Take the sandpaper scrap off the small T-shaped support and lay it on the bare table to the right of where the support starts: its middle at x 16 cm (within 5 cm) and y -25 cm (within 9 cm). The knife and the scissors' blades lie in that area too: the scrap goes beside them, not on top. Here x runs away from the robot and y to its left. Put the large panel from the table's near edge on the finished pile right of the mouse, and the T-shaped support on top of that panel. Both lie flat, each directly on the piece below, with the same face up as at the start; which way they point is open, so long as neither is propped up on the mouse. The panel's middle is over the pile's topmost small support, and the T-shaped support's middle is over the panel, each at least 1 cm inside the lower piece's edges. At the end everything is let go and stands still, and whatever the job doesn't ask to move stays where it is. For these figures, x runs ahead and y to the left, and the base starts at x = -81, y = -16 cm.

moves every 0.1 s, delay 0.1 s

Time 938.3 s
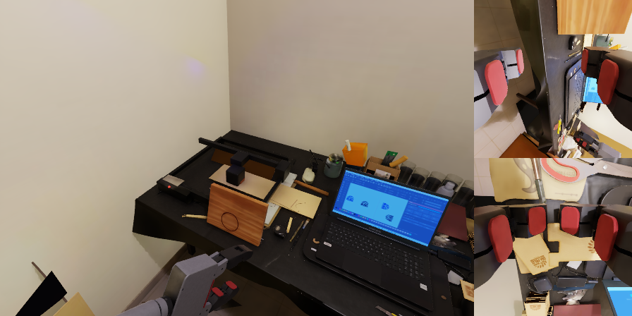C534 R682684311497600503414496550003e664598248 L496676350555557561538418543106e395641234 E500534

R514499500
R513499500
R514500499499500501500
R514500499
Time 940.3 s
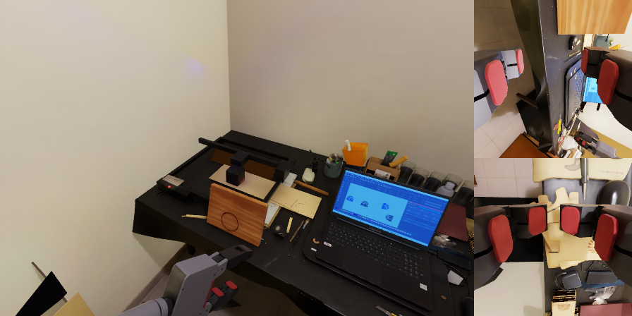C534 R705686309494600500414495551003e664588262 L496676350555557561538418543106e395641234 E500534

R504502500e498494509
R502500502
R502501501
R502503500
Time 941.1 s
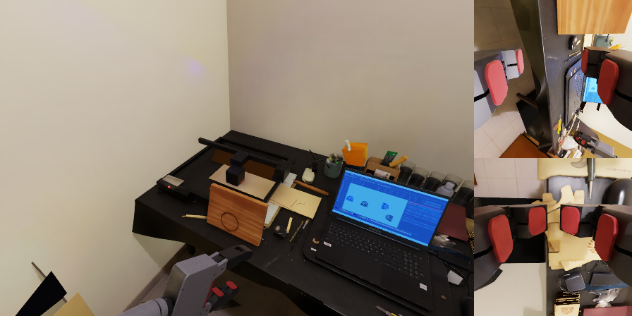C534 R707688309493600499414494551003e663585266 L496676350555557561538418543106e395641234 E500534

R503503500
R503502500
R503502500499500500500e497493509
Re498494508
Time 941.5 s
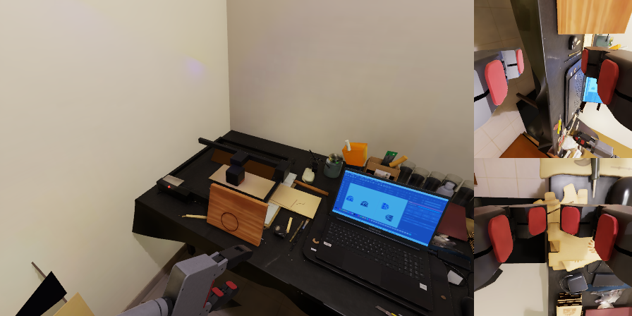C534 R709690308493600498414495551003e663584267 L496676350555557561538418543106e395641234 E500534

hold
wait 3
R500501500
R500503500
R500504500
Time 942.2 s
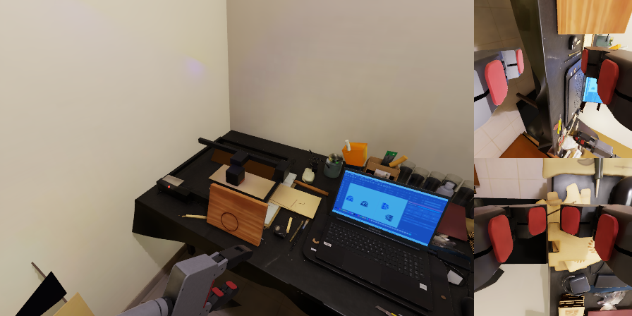C534 R709690308494600498414496551003e662583269 L496676350555557561538418543106e395641234 E500534

R500504500
R500504499
R500503499
R500503500
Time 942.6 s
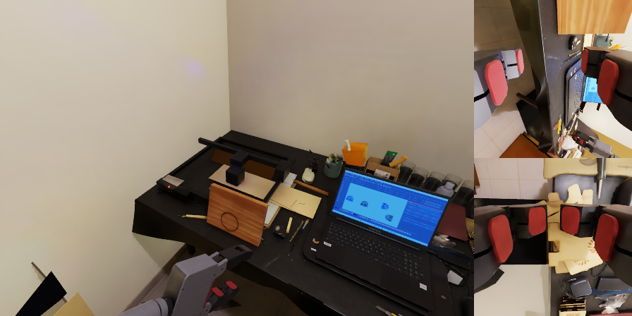C534 R709692307494600497414496551003e662584269 L496676350555557561538418543106e395641234 E500534

R500503501
R500504500
R500503500
R500503500
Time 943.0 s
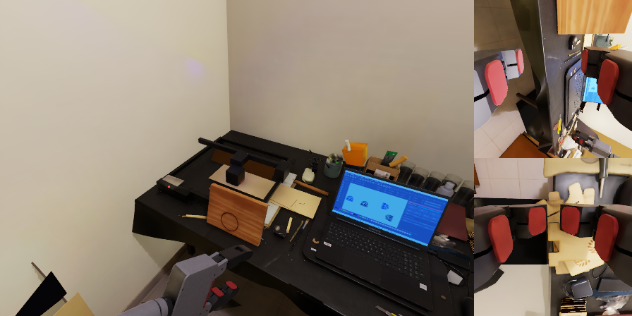C534 R709693308494600497414496551003e662584269 L496676350555557561538418543106e395641234 E500534

R500504500
R500503500
hold
hold
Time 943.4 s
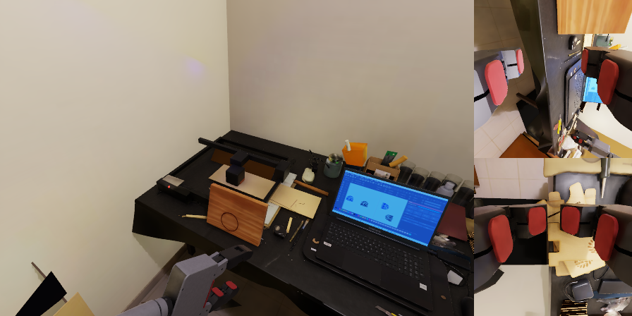C534 R709694308494600497414496551003e662585269 L496676350555557561538418543106e395641234 E500534

hold
hold
R500500500500500500540
R500500500500500500540
R501500500500500500540
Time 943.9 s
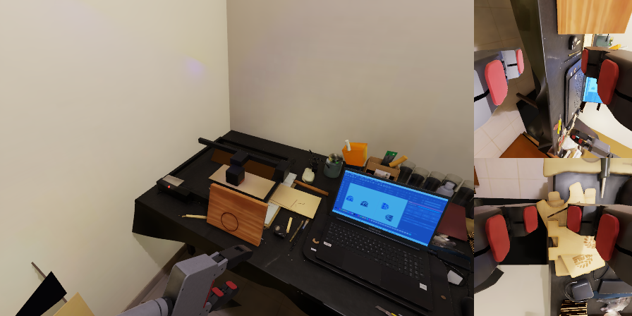C534 R709694308494600497414496551046e662585269 L496676350555557561538418543106e395641234 E500534

R500500500500500500540
R500500500500500500540
R500500499500501500528
R500500500500500500508
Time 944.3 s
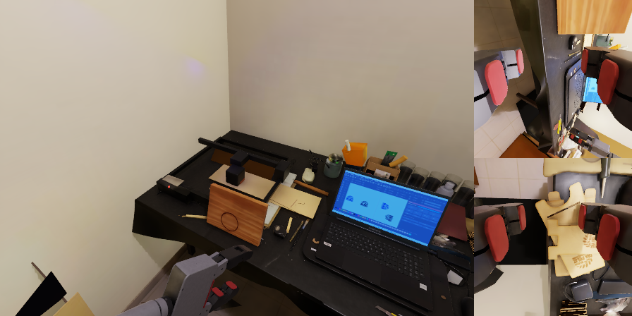C534 R709694308494600497414496551106e662585269 L496676350555557561538418543106e395641234 E500534

hold
hold
hold
R500494499
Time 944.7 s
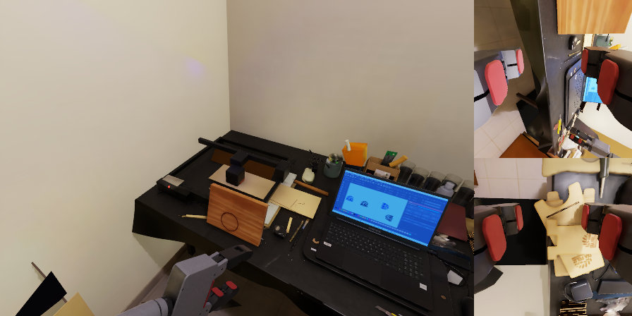C534 R709694308493600498414495551106e662585268 L496676350555557561538418543106e395641234 E500534

R499488498
R498487496
R497487495
R497487495
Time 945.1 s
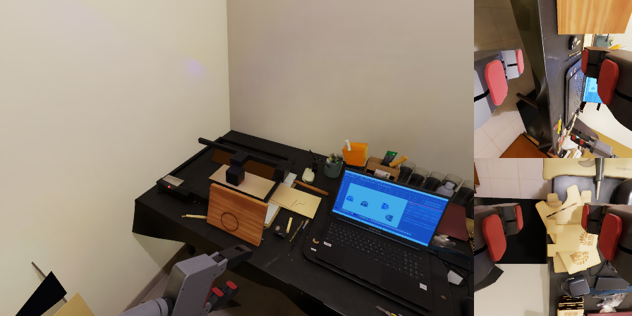C534 R708689307494600498414496550106e663585266 L496676350555557561538418543106e395641234 E500534

R498492497
R497492497
R496489496
R496488495
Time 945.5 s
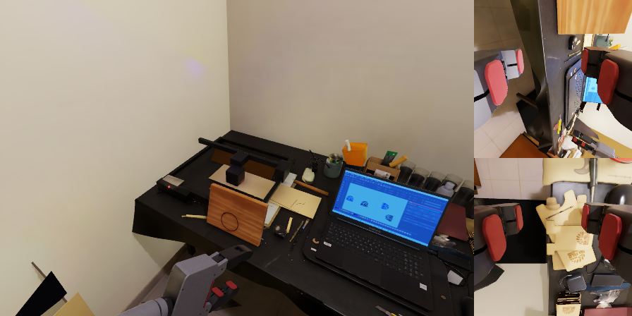C534 R707685306494600498414496550106e665585263 L496676350555557561538418543106e395641234 E500534

R496488495
R496490496
R496489496
R496488495
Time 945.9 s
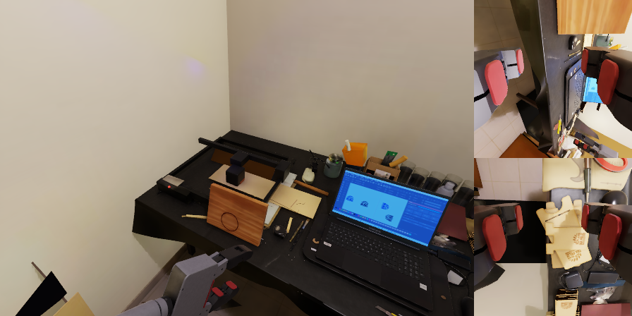C534 R705680304494600498414496550106e666585260 L496676350555557561538418543106e395641234 E500534

R498493497
hold
hold
hold
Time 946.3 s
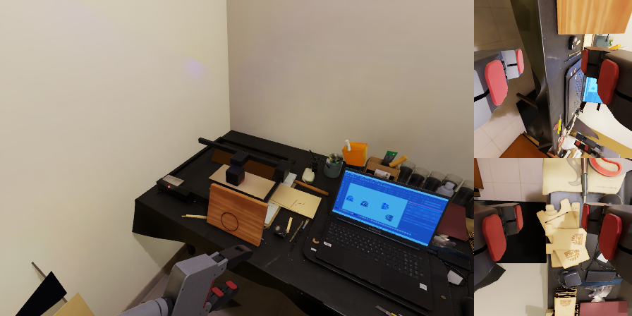C534 R705678304494600497414496550106e666585259 L496676350555557561538418543106e395641234 E500534

hold
hold
hold
hold
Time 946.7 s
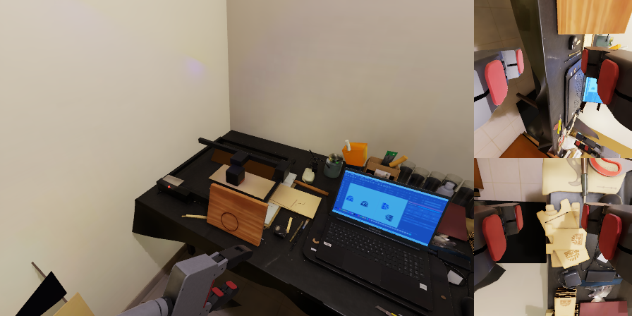C534 R705678304494600497414496550106e666585259 L496676350555557561538418543106e395641234 E500534

hold
hold
hold
hold
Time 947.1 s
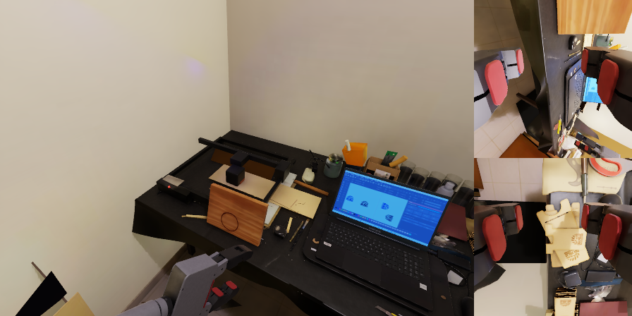C534 R705678304494600497414496550106e666585259 L496676350555557561538418543106e395641234 E500534

hold
hold
hold
hold
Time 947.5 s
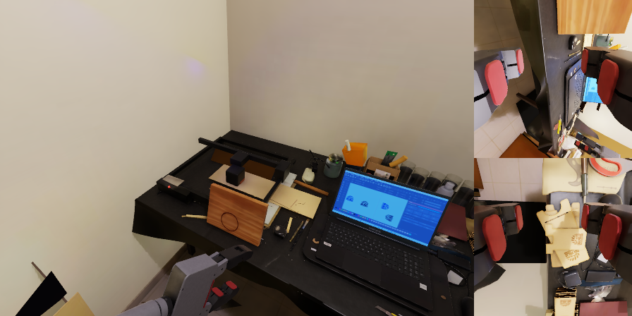C534 R705678304494600497414496550106e666585259 L496676350555557561538418543106e395641234 E500534

done
